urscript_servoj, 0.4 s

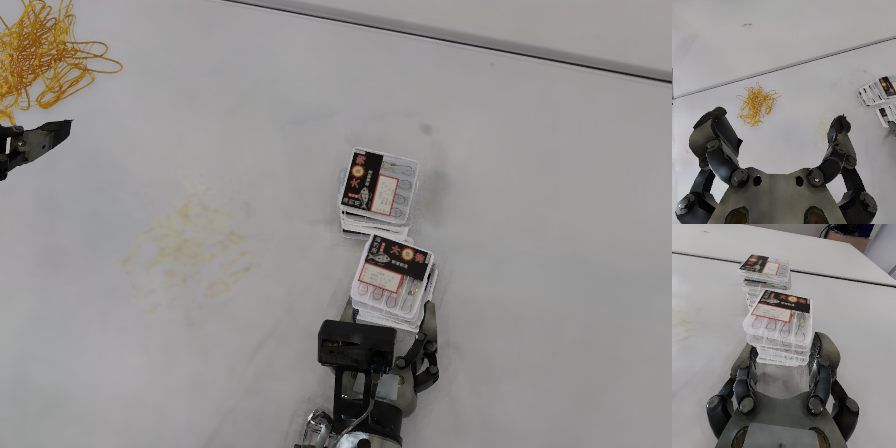R joints -90 -80 37 -84 -80 52 -6, 375 -34 37, 97 0 -23, 3 -99 13, 74. L joints 87 -75 -111 -118 58 -26 -64, 463 335 224, 79 -23 -56, -29 -96 -1, 120. Camera 191 -9 1031, 25 5 -97, 18 -98 0
servoj([-1.5703, -1.3913, 0.6505, -1.4734, -1.3959, 0.9026, -0.1098]) # right
rq_move(99) # right
servoj([1.5190, -1.3097, -1.9328, -2.0540, 1.0062, -0.4485, -1.1117]) # left
rq_move(0) # left

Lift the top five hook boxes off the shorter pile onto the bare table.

servoj([-1.5726, -1.3954, 0.6536, -1.4766, -1.3988, 0.9009, -0.1180]) # right
rq_move(128) # right
